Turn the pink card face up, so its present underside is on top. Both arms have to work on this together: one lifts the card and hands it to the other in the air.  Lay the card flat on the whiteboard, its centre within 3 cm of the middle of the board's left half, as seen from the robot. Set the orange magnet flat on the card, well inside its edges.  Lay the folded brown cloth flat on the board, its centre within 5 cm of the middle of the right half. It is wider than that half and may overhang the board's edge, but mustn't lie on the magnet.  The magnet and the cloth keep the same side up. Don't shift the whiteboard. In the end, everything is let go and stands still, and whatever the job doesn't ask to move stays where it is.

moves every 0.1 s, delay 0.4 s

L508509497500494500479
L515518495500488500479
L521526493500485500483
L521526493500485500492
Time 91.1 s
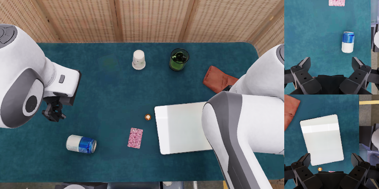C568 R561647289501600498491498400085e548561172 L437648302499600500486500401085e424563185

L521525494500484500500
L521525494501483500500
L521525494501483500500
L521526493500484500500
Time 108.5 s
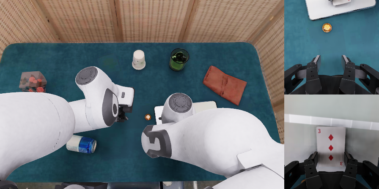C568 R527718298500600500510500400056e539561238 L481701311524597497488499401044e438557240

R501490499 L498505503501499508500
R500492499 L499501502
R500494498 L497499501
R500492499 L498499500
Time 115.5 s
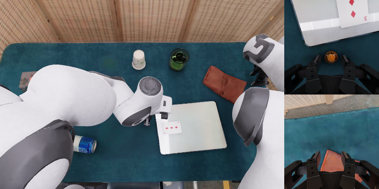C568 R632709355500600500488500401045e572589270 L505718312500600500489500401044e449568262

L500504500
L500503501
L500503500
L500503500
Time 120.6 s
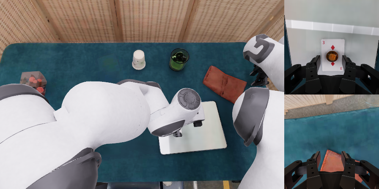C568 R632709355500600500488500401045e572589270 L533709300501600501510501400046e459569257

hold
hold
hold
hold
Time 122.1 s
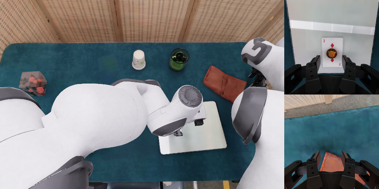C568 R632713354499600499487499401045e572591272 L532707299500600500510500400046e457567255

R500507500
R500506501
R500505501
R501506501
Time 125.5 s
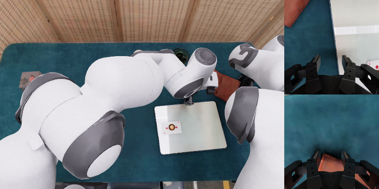C568 R623721355499600500488500401045e569592273 L550709333503600500496500400046e467586272

R503498501 L511503518
R502499501 L511505515500501500500
R503499501 L510506516500502500500
R504499501 L511507521
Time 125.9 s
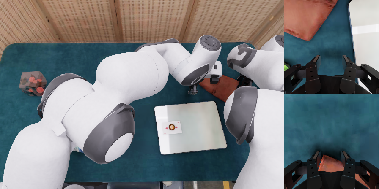C568 R622720355499600500487500401045e569591273 L556709346503600499491500400046e471595278

R503499500 L507506512
L506505507
L505505507
L506507509
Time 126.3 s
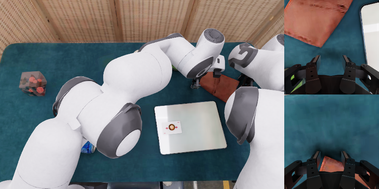C568 R623720355499600500487500401045e569591273 L561711353503600499488499401046e474604281

L506507507
L505505506
L504504506
L504505506
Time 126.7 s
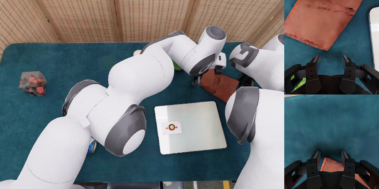C568 R624720355499600500488500401045e570592273 L563712357503600499488499401046e476611282

L504506506
L503504503
L501502501
hold
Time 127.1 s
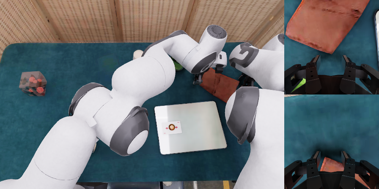C568 R624720355499600500488500401045e569592273 L565714359503600499488499401046e478616282

hold
hold
hold
hold
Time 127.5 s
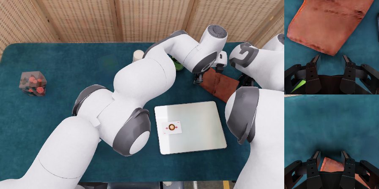C568 R624720355500600500487500401045e569592273 L565715360503600499488499401046e479619283

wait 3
R499500500 L497504502501501500500
R498501501500500501500 L494509503
R500502501500500502500 L493513502
R501502501501501503500 L496512500
R502502501 L499510500
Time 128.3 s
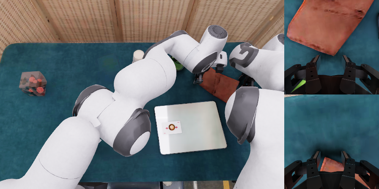C568 R624720355500600500487500401045e570592273 L565715360503600499488499401046e479619283

L500509500
R498501501 L500507501
R498501501 L500507501
R498502500 L502506501
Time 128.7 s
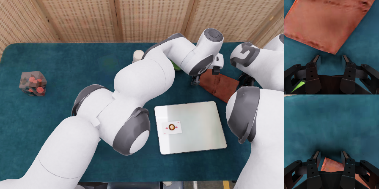C568 R624720355497600500487499401045e570592273 L563720361503600500487500401046e478619283

R496502500 L504505502
R495502499 L506504502
R493501498 L507502503
R491501498 L508500502e502506500
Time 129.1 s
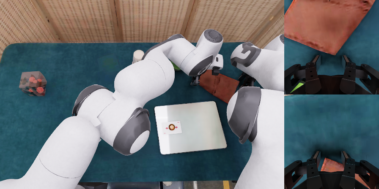C568 R624721355497600500487500401045e571592273 L563720361503600499487500401046e479620283

R491501498 L509500502
R492502499 L506502500
R492502499 L505504500
R493502499 L503503500
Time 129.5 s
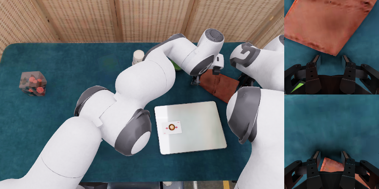C568 R623721355497600500487500401045e570592273 L564720362502600500487500401046e479622283

R494500499 L503502500
R496500499 L502502500
R496500499 L502503500
R500500500 L500500500
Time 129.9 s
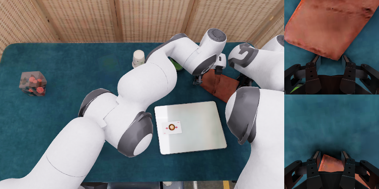C568 R621721355497600500487500401045e570591273 L566720362502600499487500401046e481625282

hold
hold
hold
hold
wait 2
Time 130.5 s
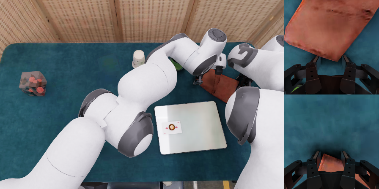C568 R621721355497600500487500401045e569591273 L567720362502600500487500401046e481625282

hold
hold
R498500500 L502501500
R496501501 L504501499
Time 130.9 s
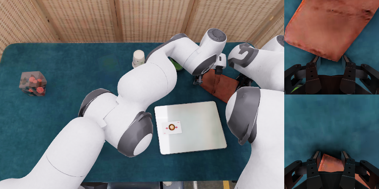C568 R621721355497600500487500401045e570591273 L567720362503600500487500401046e481625282

R494501501 L507501499
R491501501 L508501499
R492499501 L507500499
R492498501 L507498498
R492492501 L507492498
R492486501 L507487498500499498500
R492480501499500502500 L507480497
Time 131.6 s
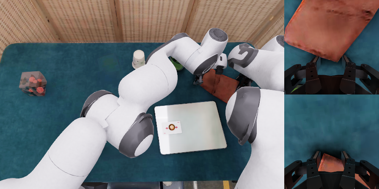C568 R621721355497600501487500401045e569591273 L567720362502600499487500401046e481627282

R491478501 L506478496
R492487501 L507486495
R492496501 L507495495
R493502501 L507502495
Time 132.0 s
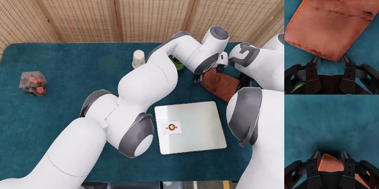C568 R620716355497600501487500401045e569589271 L567716363502600500488500401046e481625282

R493501503 L507500497
R493499503 L507498497
R493499503 L507498497
R493499502 L507499497
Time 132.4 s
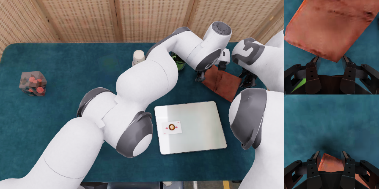C568 R620713354496600500487499401045e569587270 L567713362502600500488500401046e481622282

R493499502 L507499497
R491495496 L505495491499501498500
R489491490 L503490486
R485492478500502501500 L499491476500502498500
R482496471501503500500 L497496470500503498500
R481501467500503500500 L496501466500503498500
R481500469501503500500 L496500468500503498500
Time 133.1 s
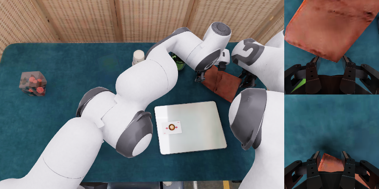C568 R620712353496600500487499401045e568585269 L567712361502600500487500401046e480620282

R481498470500503501500 L496497469500502498500
R481498469501503500500 L496497468500502498500
R481499470500503500500 L496498468499503499500
R481499470501503500500 L496498469500503499500
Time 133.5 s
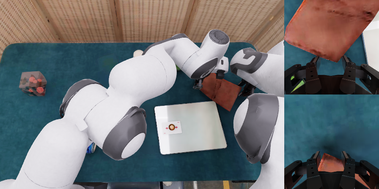C568 R616711341496600500483499401045e566578262 L563711351502600499483500401046e476605279

R482498471500503501500 L497498469500503498500
R482498470501503500500 L496498469500502498500
R481498471500503500500 L496498469499502498500
R481498470501503500500 L496498469499503498500
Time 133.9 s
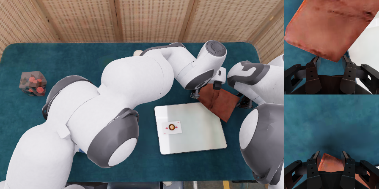C568 R611711327496600500479499402045e564571255 L558711339502600499479500402046e472594276

R482498470500503501500 L497498469500503498500
R482498470501503500500 L497498469500503498500
R482502472500503500500 L497502470
R482505473500503500500 L497506471500502499500
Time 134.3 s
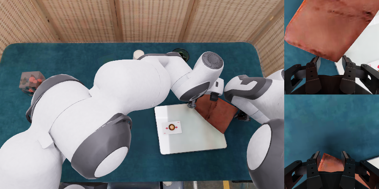C568 R606711313496600500475499403045e563565247 L554710327503600499475499403046e469586271

R488512485 L501512481
R492516498 L505516491
R494516506 L507515499
R495512506 L508512499
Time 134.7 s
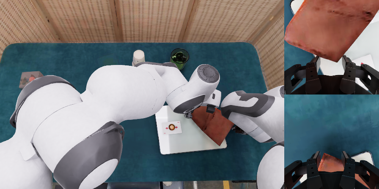C568 R601712300496600500472499404045e562562240 L550711316503600499471499404046e466581268

R500503503 L505503499
R503499501 L501499500
R505498502 L496498499
R506498502 L492497500
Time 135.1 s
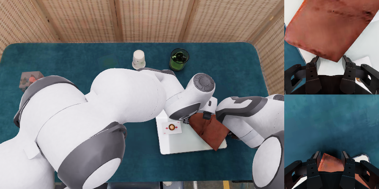C568 R600718296496600500471499404045e562563243 L549718313503600499470500404046e467582268

R506490501 L493489501
R504484500 L497482501
R505476498 L495476502
R507474495 L491475504
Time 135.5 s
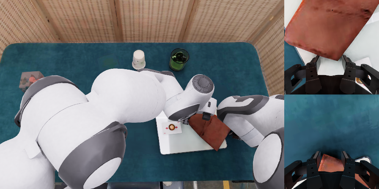C568 R601718297496600501471500404045e563563243 L548718312504600499470500405046e467581268

R510473493 L488474507
R510472494 L488473506
R509472494 L489471504
R510472493 L489471504
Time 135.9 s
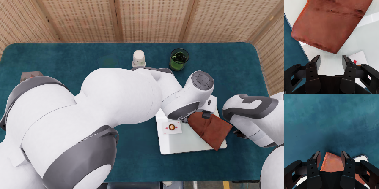C568 R604711297496600501471500404045e563561237 L546710313504600499470500405046e464577265

R506484495 L493484503
R502495498 L498496502
R499503500 L501503500
R500502501 L502500502
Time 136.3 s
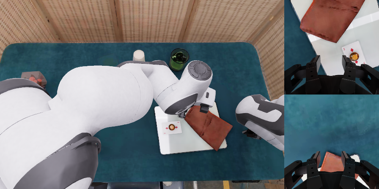C568 R608700295496600501471500404045e563557226 L541699315504600499470500405046e458571261

L501498502
hold
hold
hold
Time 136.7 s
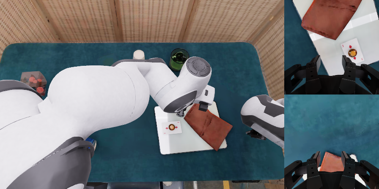C568 R609697294496600501471499404045e563556222 L540697315504600499470500405046e457569260

hold
hold
hold
hold
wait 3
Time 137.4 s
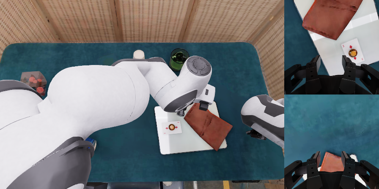C568 R609697294496600501471499404045e563556222 L540696316504600499470500404046e457569260

hold
hold
hold
hold
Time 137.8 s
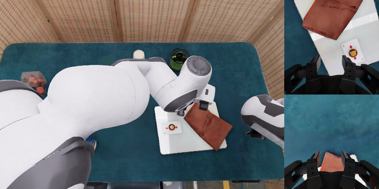C568 R609697294496600501471499404045e563556222 L540696316504600499471500404046e457569259

done
